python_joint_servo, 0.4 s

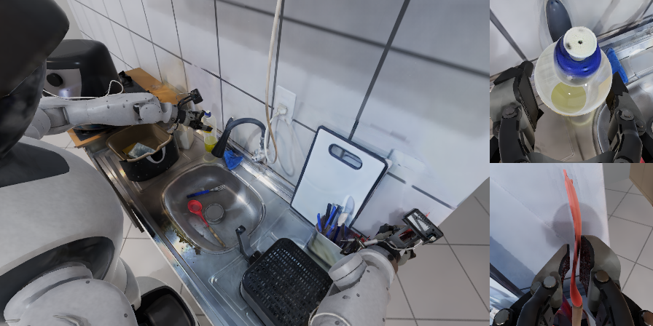R joints -23 -21 18 -80 8 15 -8, 643 -490 243, 98 -11 -19, -15 -96 -22, 9. L joints 41 -29 -38 -91 20 0 -23, 590 305 179, 79 -32 -52, -37 -93 1, 67. Camera 127 -417 809, 48 50 -72, 73 -69 1
right.servo_j([-0.403, -0.367, 0.309, -1.392, 0.143, 0.254, -0.133])
right.gripper.move(0.009)
left.servo_j([0.713, -0.503, -0.668, -1.583, 0.357, 0.003, -0.403])
left.gripper.move(0.067)

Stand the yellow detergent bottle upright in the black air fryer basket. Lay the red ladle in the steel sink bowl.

right.servo_j([-0.437, -0.401, 0.308, -1.558, 0.123, 0.649, -0.309])
right.gripper.move(0.000)
left.servo_j([0.649, -0.426, -0.846, -1.724, 0.273, 0.028, -0.625])
left.gripper.move(0.058)
